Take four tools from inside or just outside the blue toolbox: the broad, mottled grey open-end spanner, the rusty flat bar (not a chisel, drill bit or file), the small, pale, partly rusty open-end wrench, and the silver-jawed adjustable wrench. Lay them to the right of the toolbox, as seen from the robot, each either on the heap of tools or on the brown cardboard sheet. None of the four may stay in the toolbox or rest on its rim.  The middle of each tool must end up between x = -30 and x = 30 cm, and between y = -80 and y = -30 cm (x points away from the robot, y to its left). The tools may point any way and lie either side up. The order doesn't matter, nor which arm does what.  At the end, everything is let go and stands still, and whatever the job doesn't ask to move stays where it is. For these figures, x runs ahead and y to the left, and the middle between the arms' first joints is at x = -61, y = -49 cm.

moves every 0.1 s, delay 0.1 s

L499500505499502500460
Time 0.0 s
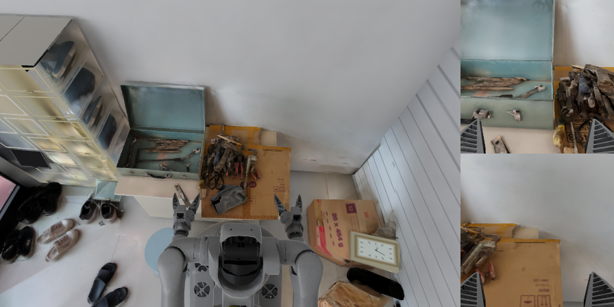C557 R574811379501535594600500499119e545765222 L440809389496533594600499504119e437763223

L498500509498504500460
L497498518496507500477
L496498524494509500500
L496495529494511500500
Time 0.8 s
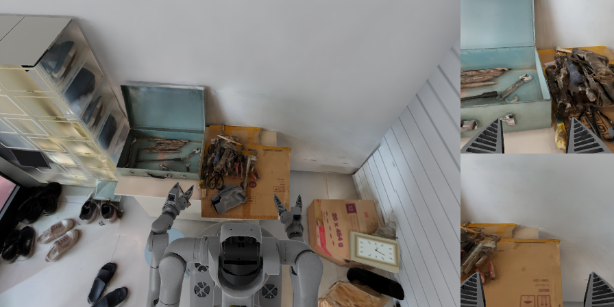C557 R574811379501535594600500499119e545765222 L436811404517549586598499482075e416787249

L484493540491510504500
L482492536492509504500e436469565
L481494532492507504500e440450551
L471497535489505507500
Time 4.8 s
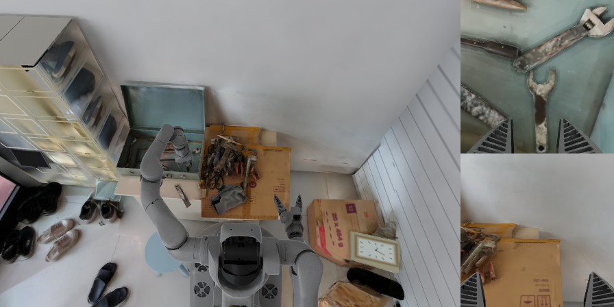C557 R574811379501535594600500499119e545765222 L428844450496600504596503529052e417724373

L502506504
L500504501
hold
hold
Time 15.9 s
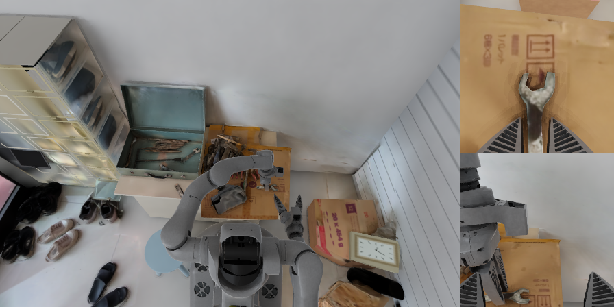C557 R574811379501535594600500499119e545765222 L556851412515599502501502400029e485724368

L498503499
L498502499
L498501500
hold
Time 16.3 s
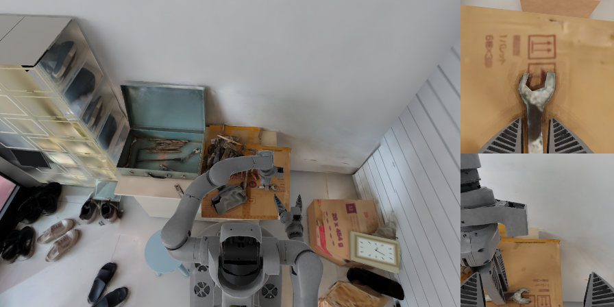C557 R574811379501535594600500499119e545765222 L556851412515599502501502400029e485724368

L499500500500500501540
L499500500499500501540
L500489500500500500528
L501479501500500500508
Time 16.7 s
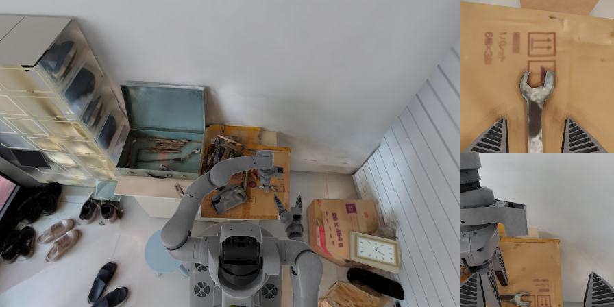C557 R574811379501535594600500499119e545765222 L555851411514599502501501400067e485724368

L496458502
L493442503e482466504
L479435507501500501500e470460506
L465438509
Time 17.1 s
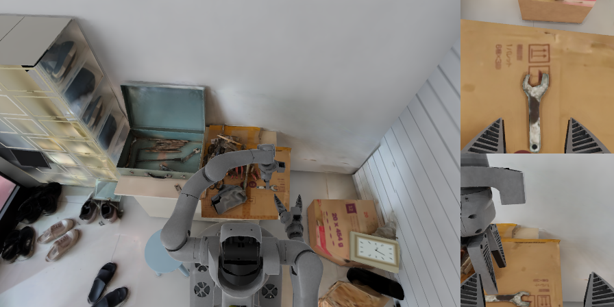C557 R574811379501535594600500499119e545765222 L554834411514599501500501400071e480714369

L451445512501500502500
L443453513
L435466514500500502500
L432474515500500502500
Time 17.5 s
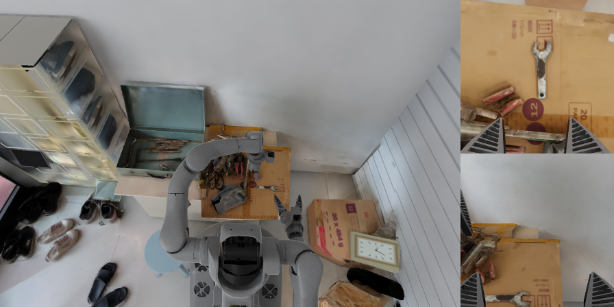C557 R574811379501535594600500499119e545765222 L534816415512599502500502400071e463699370

L431482516500500502500
L431487515500500502500
L430492515500501502500e451494494
L431495515e452498493
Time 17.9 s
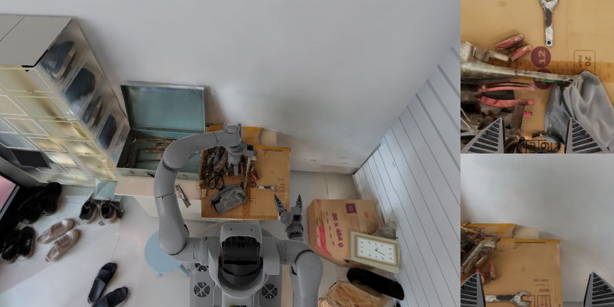C557 R574811379501535594600500499119e545765222 L505810422508600502499502400071e444692369

L430501511500500501500
L430501513500500502500
L430501513500501502500
L431501514
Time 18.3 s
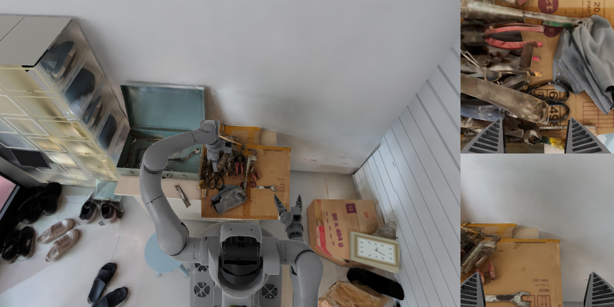C557 R574811379501535594600500499119e545765222 L477812428504600502497502400071e427692366

L431501514500500501500
L430501514500500502500
L430502514500500502500
L429502514500500502500
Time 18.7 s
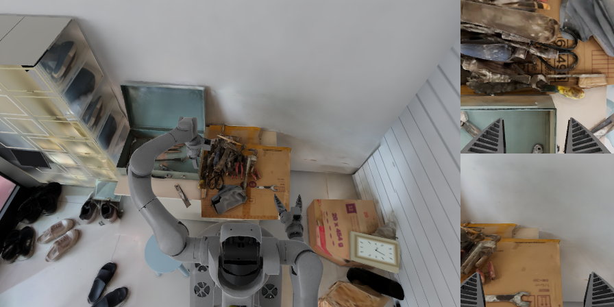C557 R574811379501535594600500499119e545765222 L448814433502600502496502400071e416694363

L429506514
L429510513500500502500
L430520511
L433526509499501502500
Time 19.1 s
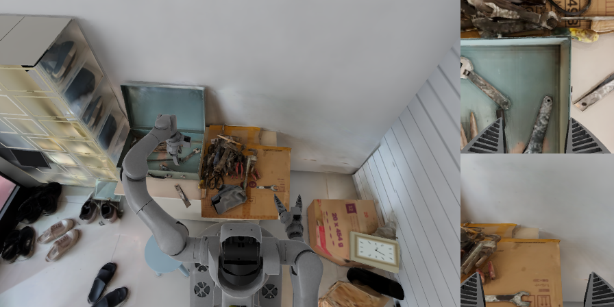C557 R574811379501535594600500499119e545765222 L421817440500600503495503400071e411700362

L441541506e507534518
L451552504498500502500e513542522
L473552504
L488552500
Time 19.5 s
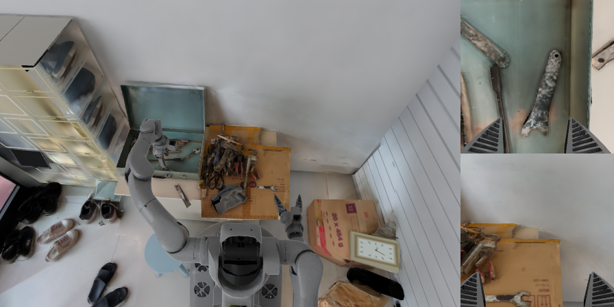C557 R574811379501535594600500499119e545765222 L400830444498600503495503400071e412712368

L497540499
L500528498
L501513500
L501504500
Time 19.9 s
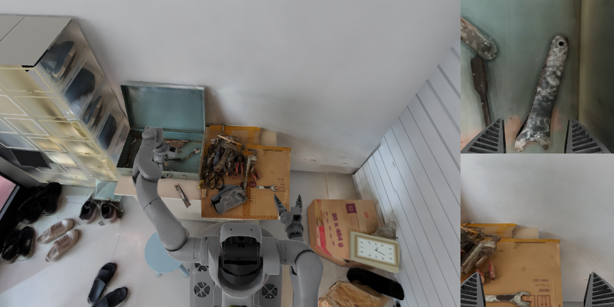C557 R574811379501535594600500499119e545765222 L397847444497600502495502400071e416724372

L502499502
L502499502
L501499502
L501498502
Le499496499
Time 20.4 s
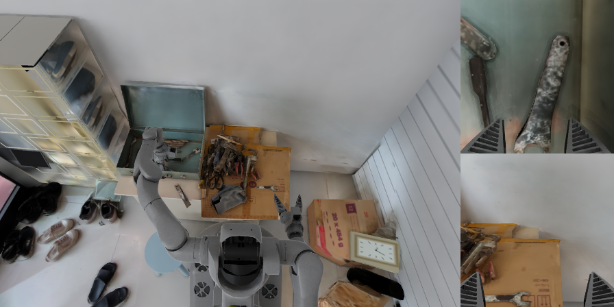C557 R574811379501535594600500499119e545765222 L397848444497600502495502400071e416725372

hold
L497501497
L498501498
L498500499
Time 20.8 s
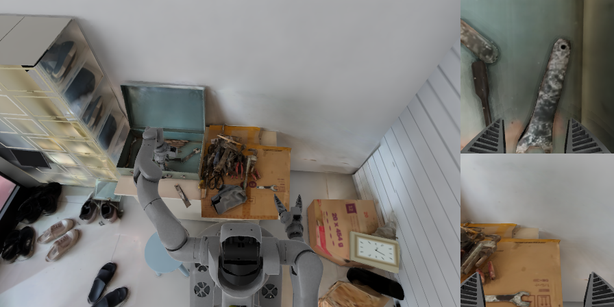C557 R574811379501535594600500499119e545765222 L398847444498600502495502400071e416725372

hold
hold
hold
hold
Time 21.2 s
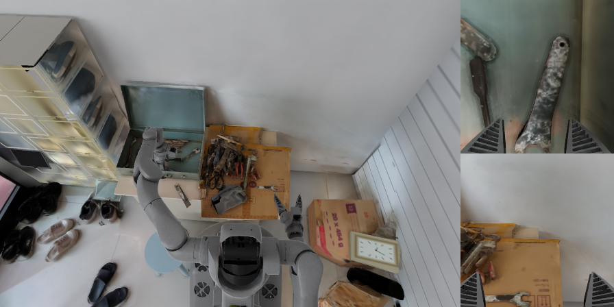C557 R574811379501535594600500499119e545765222 L397847444497600502495502400071e416725372

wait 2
L500502500
L500504500
L500506500
L500506501
L501506502
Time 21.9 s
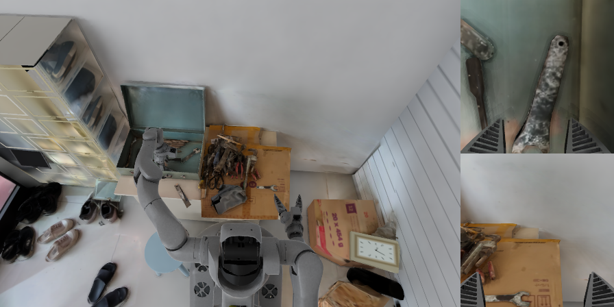C557 R574811379501535594600500499119e545765222 L397849444497600501495501400071e416726372

L502506502
L502506502
L502506502
L502506502
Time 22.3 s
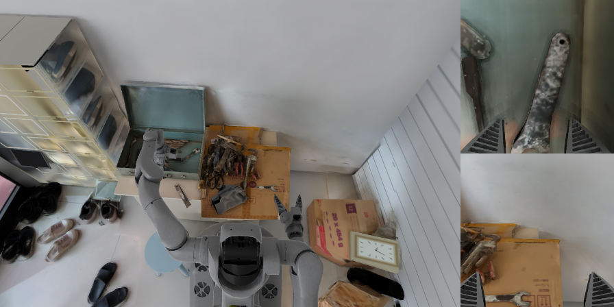C557 R574811379501535594600500499119e545765222 L397851444497600501495501400071e417728373

L502505502
L502503503
L502501503
L503501502e502496501
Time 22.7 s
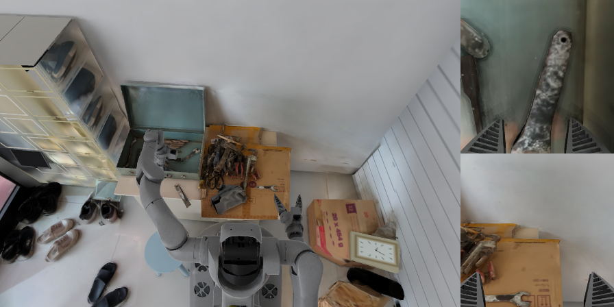C557 R574811379501535594600500499119e545765222 L396852444496600501495501400071e418729373

L503500501e501495500
L502499502e501495500
L502499502
hold
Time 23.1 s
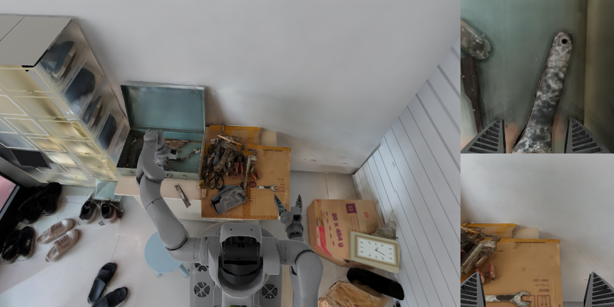C557 R574811379501535594600500499119e545765222 L397853444497600502495502400071e418729373

hold
hold
L500501501
L500503501
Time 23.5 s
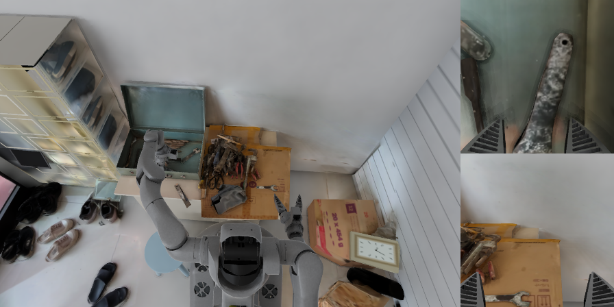C557 R574811379501535594600500499119e545765222 L397853444497600502495502400071e418730374

L500504500e500500500
L501504499e500499500
L497504496
L498503499
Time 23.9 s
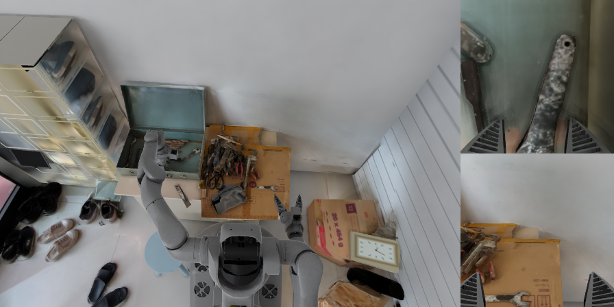C557 R574811379501535594600500499119e545765222 L397854444497600502494502400071e419731374

hold
L500502499e502498501
L501502499
L501501501
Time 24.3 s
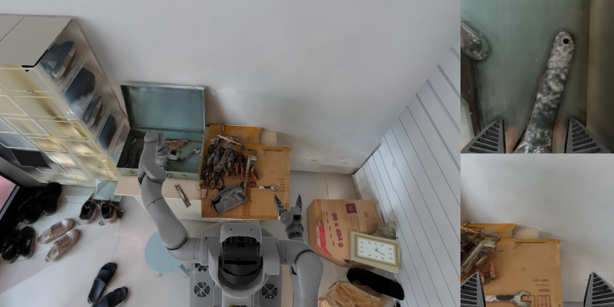C557 R574811379501535594600500499119e545765222 L397855444497600502495502400071e420732374

hold
L500501501
L499502500
L500502499
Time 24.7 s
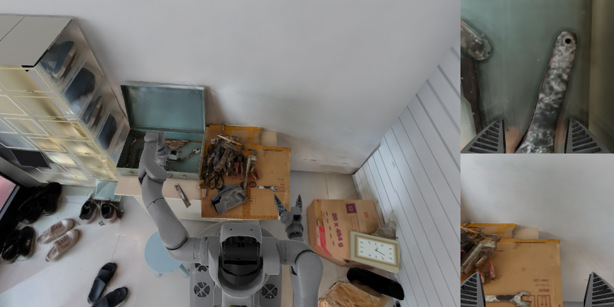C557 R574811379501535594600500499119e545765222 L397855445497600502495502400071e420732374

hold
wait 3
L500501500500500500495e497497499
L500501500500500500495e497497499
L497503496499500501490
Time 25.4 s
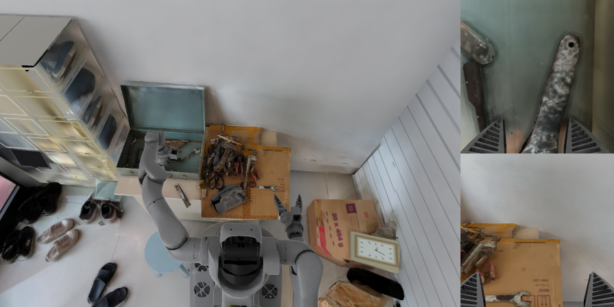C557 R574811379501535594600500499119e545765222 L398855445498600503494503400068e420732374

L498499498500500501490
L498499499500500501490
L498499500500500501490e502500501
L498500501500500501490
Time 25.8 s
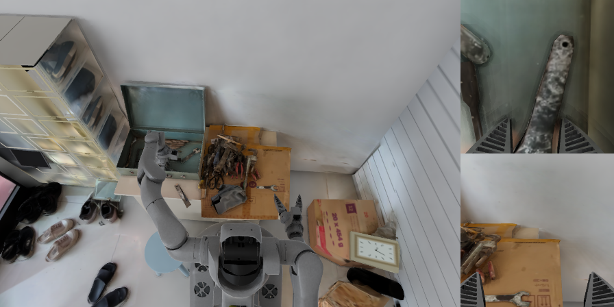C557 R574811379501535594600500499119e545765222 L398855444497600502495502400053e419731374

L500500500500500500500
L500500500500500500506
L500500500500500500508
L500500500500500500505
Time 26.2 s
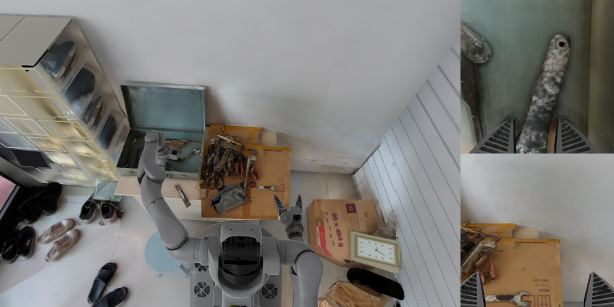C557 R574811379501535594600500499119e545765222 L398855444497600502495502400048e419731374

hold
L500500500500500500495
L499500500500500500495
L499500500500500500490
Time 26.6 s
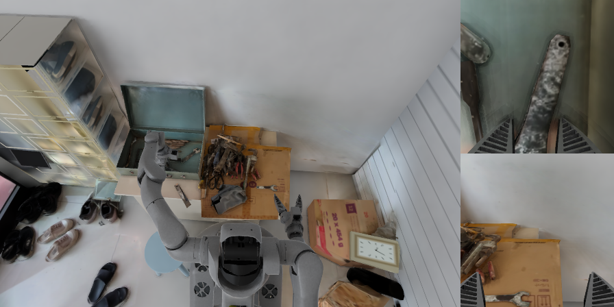C557 R574811379501535594600500499119e545765222 L398855444497600502495502400048e419731374

L500500500500500500490
L500500500500500500490
L500500500500500500495
L500500500500500500495
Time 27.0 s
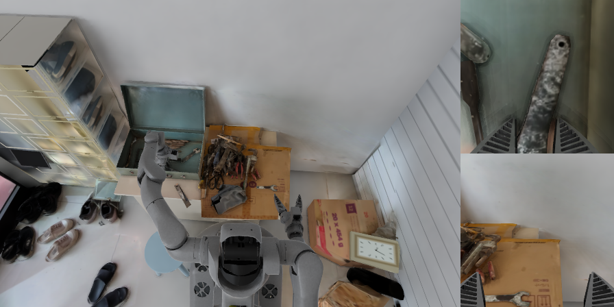C557 R574811379501535594600500499119e545765222 L398855444497600502495502400043e419731374

L500500500500500500495
L500500500500500500505
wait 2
L500490502
L500479504
L499464509
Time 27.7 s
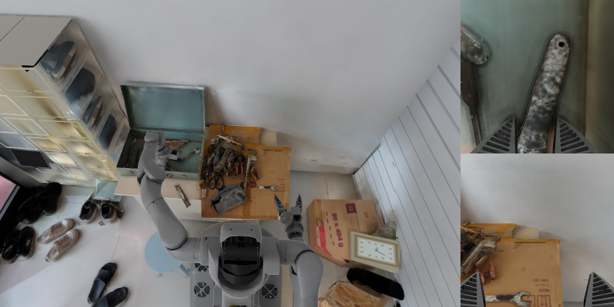C557 R574811379501535594600500499119e545765222 L398853444498600501495501400043e419730374

L498456512
L499470511
L501488507
L501497502
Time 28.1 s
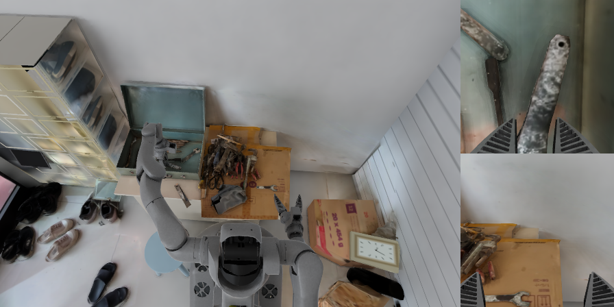C557 R574811379501535594600500499119e545765222 L397841447497600502495502400043e420725374

L501498501
L501498501
L501498502
hold
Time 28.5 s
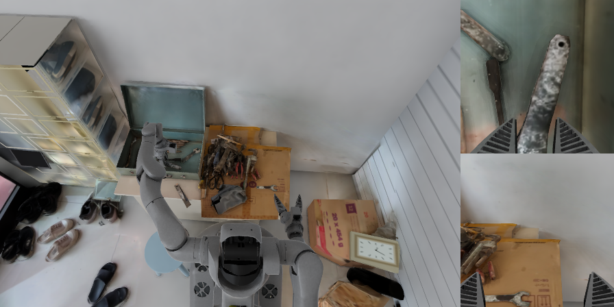C557 R574811379501535594600500499119e545765222 L398841447497600502495502400043e420725374

hold
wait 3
L501489500
L502478499
L510460496500498501500
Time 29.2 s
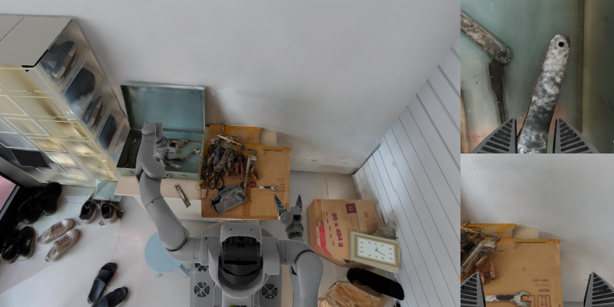C557 R574811379501535594600500499119e545765222 L399840447498600502495502400043e420724374

L518447494
L536445491501497500500
L548452486501497500500
L559465482501497499500
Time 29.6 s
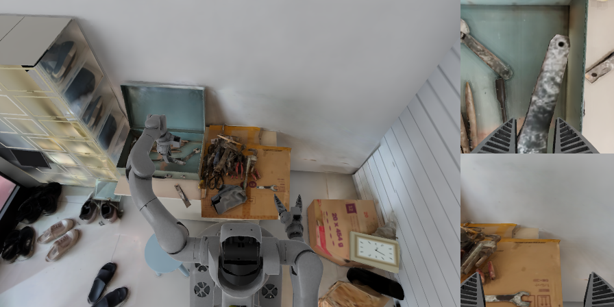C557 R574811379501535594600500499119e545765222 L410821443497600501498501400043e414705367

L563474481501496499500
L564484479501496500500e514469491
L567489480501497501500e520474496
L566493481501497501500
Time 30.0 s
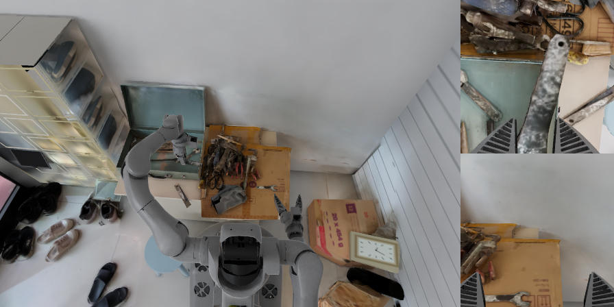C557 R574811379501535594600500499119e545765222 L433813435500600501503501400043e415693361

L567498479501496500500
L564500477500496501500
L565501477500496501500
L564503477500496501500
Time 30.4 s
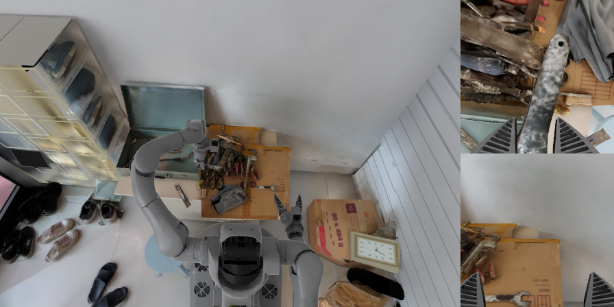C557 R574811379501535594600500499119e545765222 L465810425501600502509502400043e425687362

L563504476500496501500
L563505477500497502500
L563505476499497502500
L563508477500496501500e541515514
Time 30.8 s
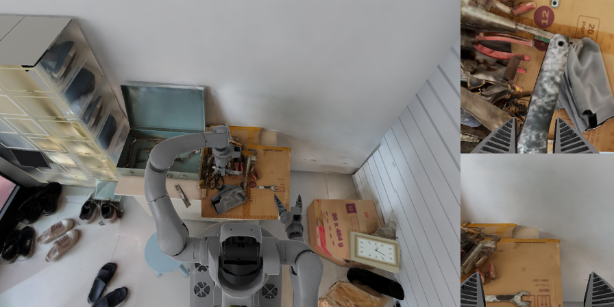C557 R574811379501535594600500499119e545765222 L493810416501600502515502401043e438688366

L564510478500496501500
L562517477499496501500
L563521477500497501500
L558532477500497501500
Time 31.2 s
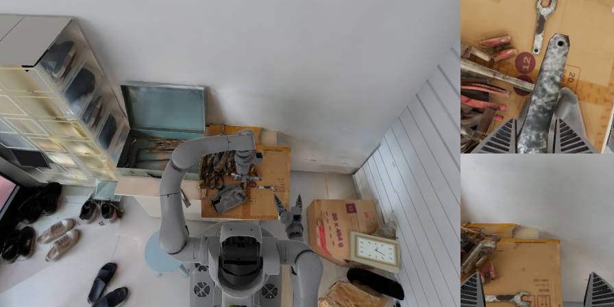C557 R574811379501535594600500499119e545765222 L517812408502600502520502402043e453693370

L558537481
L546550484500498501500e551533495
L537559485e544537494
L522557493500499500500
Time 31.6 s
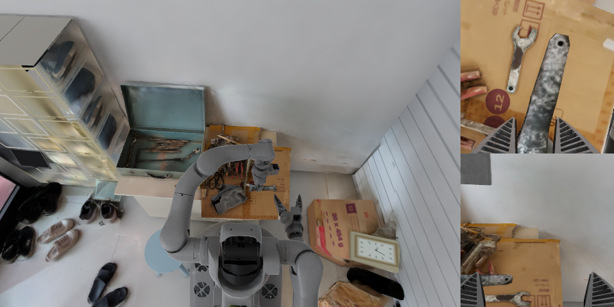C557 R574811379501535594600500499119e545765222 L540830400501600502524502403043e476705368

L511552493
L502540497
L501529499
L500517501e508505496
